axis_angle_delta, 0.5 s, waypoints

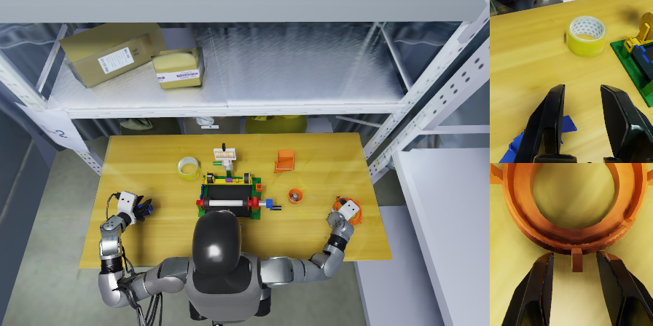R 228 -442 33, 30 -39 -87, -79 -61 0, 32. L 255 300 177, 79 -34 -51, -38 -93 4, 28. Camera -82 -38 1116, 46 -2 -89, 0 -100 2

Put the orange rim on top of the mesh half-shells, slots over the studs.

right position: 0.1 0.0 0.3; rotation: 0.35 -0.92 -0.19 0.2; gripper: 0.0
left position: 0.0 0.0 0.0; gripper: 2.8
